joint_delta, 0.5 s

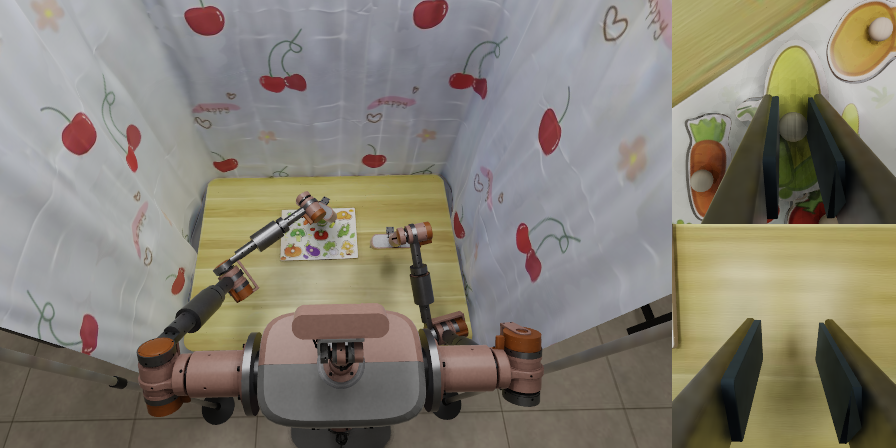R joints 123 -100 -101 -92 -7 107 11, 488 -184 89, 35 1 -94, 0 -100 -1, 26. L joints -135 -100 147 -56 -24 70 -21, 647 48 47, 32 -20 -93, -53 -85 0, 13. Camera -122 6 1382, 48 0 -88, -2 -100 -1

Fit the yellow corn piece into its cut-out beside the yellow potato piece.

R501502502499500501499500 L502490492542495475542495
